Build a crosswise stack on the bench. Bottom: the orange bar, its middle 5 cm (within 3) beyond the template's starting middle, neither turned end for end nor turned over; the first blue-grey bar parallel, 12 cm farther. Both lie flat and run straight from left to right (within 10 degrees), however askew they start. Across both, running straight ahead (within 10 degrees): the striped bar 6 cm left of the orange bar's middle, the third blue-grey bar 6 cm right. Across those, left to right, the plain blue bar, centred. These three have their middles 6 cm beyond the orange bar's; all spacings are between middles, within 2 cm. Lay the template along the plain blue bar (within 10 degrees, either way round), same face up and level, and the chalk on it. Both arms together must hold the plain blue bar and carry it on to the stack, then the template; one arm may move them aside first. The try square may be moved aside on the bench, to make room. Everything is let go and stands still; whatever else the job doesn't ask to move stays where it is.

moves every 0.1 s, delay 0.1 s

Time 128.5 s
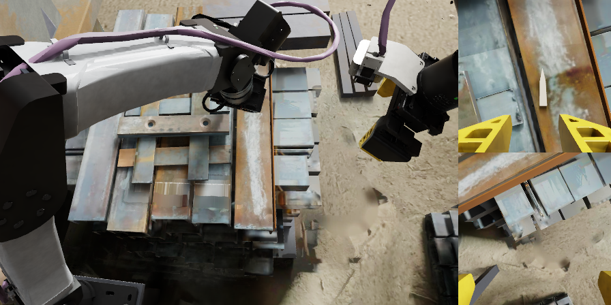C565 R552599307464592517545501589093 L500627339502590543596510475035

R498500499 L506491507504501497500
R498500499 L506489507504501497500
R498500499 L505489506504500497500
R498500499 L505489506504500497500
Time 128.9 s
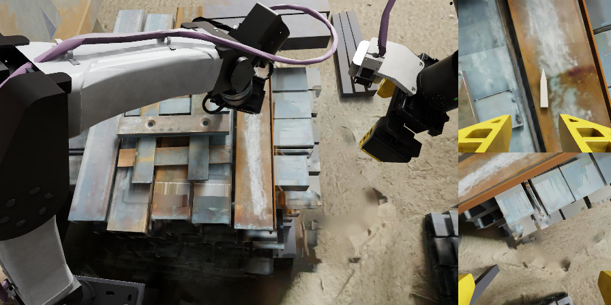C565 R552599307464592517545501589093 L500627339502590543596510474035

R498500499 L505490506504500497500
R498500499 L505489506504500497500
R498500499 L505489506503500497500
R498499499 L505489506503500497500
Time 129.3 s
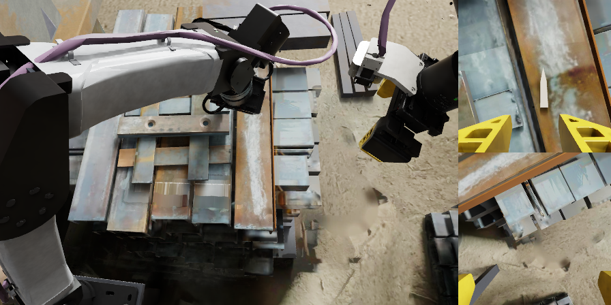C565 R551599307464592517544501590093 L500627339503590544596510474035

L505489506503500497500
L505489506504500497500
L505488506504500497500
L505489506504500497500
L505488506503500497500
L505488506503500498500
L505488506503500498500
L505488506503500498500
L505488506504500497500
L505488506504500497500
L505488506503500497500
L505488506503500497500
L505488506503500497500
L505488505504500497500
L505488505504500498500
L505488505503500498500
L510492516504500497490
L515497526505500496490
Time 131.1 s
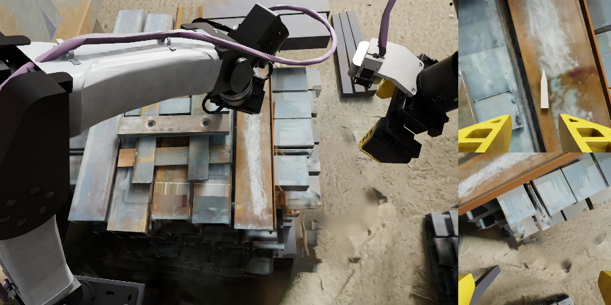C565 R551599307463591517544502590093 L500628339503590544596509475033

L514506526504500497494
L509514518503501498500
L505515508
L506512505502501498500
